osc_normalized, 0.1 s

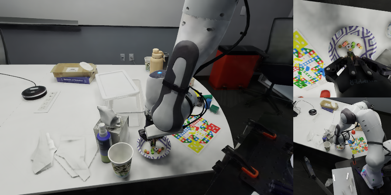R 478 146 21, 1 0 -100, 49 87 0, 11. Camera 167 515 590, 58 -59 -56, -70 -72 4

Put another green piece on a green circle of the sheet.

[0.008, -0.086, 0.084, 0.000, 0.000, 0.000, 1.00]
